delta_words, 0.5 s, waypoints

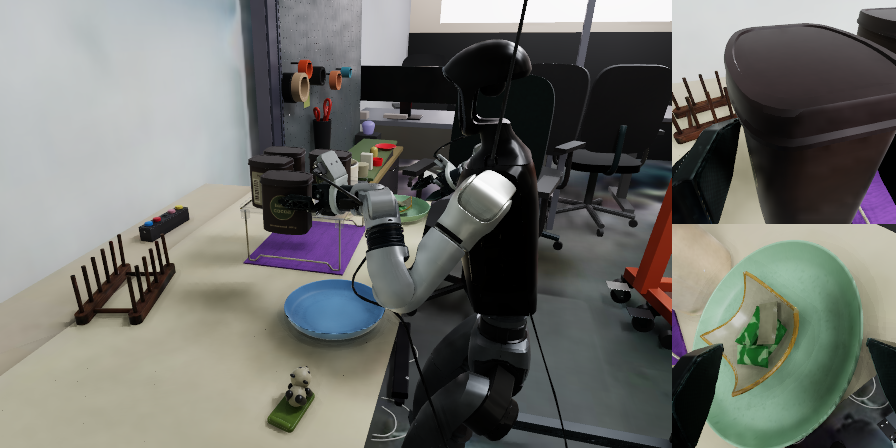R 257 444 1319, -74 55 38, 67 53 52, 85. L -83 294 858, -86 13 49, 50 1 87, 69. Camera 506, 0 38 92, 100 0 0

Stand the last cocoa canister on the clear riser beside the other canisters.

R right 0 open 1 L right 56 up 41 away 99 cw 9 tipright 1 close 41
